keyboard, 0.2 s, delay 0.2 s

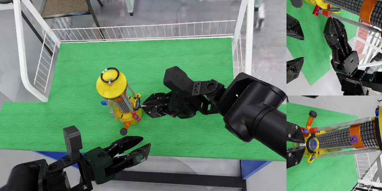R -122 779 301, -82 55 16, 24 9 97, 6. L -119 752 183, 77 42 48, 64 -52 -57, 40. Camera 874, -15 91 39, 99 16 0

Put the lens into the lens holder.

R> r3 i1 x6
